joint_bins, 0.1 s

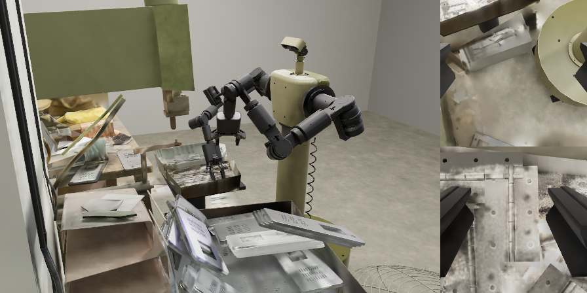R joints -43 50 23 -91 83 67 -59, 337 -192 -90, -8 49 -87, 99 15 0, 48. L joints -152 -87 120 -89 -78 113 40, 414 130 236, -19 -57 -80, -95 32 -1, 72. Camera 987 1613 802, -32 -88 -34, -94 34 0

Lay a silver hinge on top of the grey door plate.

128 128 128 128 128 128 128 163 128 128 128 128 128 128 128 237
